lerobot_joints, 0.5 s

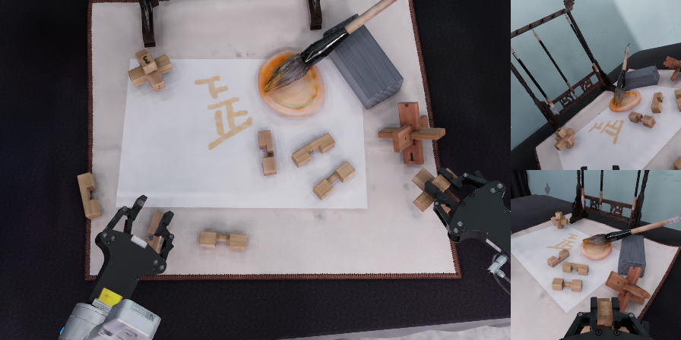R joints 46 79 -106 -104 56 -41 -2, 364 -229 92, 73 64 -24, 66 -75 0, 17. L joints -27 63 96 -117 -19 -6 55, 339 139 90, 90 -39 -20, -44 -77 -46, 32. Camera 143 -5 860, 31 1 -95, -3 -100 -2
{"right_j1.pos": 46.2, "right_j2.pos": 79.3, "right_j3.pos": -106.0, "right_j4.pos": -104.4, "right_j5.pos": 56.3, "right_j6.pos": -40.7, "right_j7.pos": -2.5, "right_grip.pos": 25, "left_j1.pos": -27.1, "left_j2.pos": 63.5, "left_j3.pos": 96.2, "left_j4.pos": -116.8, "left_j5.pos": -18.7, "left_j6.pos": -5.5, "left_j7.pos": 55.1, "left_grip.pos": 46}

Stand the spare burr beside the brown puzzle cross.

{"right_j1.pos": 44.8, "right_j2.pos": 76.4, "right_j3.pos": -106.6, "right_j4.pos": -100.6, "right_j5.pos": 56.3, "right_j6.pos": -42.6, "right_j7.pos": -2.6, "right_grip.pos": 0, "left_j1.pos": -16.7, "left_j2.pos": 69.0, "left_j3.pos": 97.3, "left_j4.pos": -124.2, "left_j5.pos": -33.7, "left_j6.pos": -23.4, "left_j7.pos": 56.9, "left_grip.pos": 46}
